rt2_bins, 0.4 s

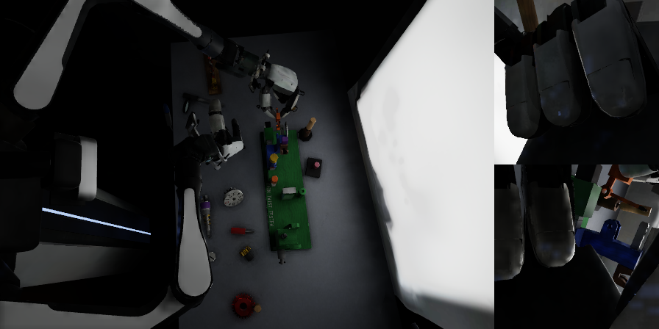R 336 264 100, 40 91 3, -41 15 90, 88, tips 28 131 70, 32 14 79, 22 72 5, 35 72 -11, 50 70 -24. L 498 258 71, -4 -93 -36, 100 -4 -1, 10, tips 38 -89 69, 36 -52 70, 19 -71 12, 34 -70 -2, 41 -78 -26. Camera 358 -130 866, 3 29 -96, 99 -11 0

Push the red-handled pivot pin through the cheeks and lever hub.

0 128 128 128 128 128 128 4 128 128 128 128 128 128 128 128 128 128 128 128 128 128 128 129 121 127 127 130 131 255 128 128 128 128 128 128 128 128 128 128 128 128 128 128 128
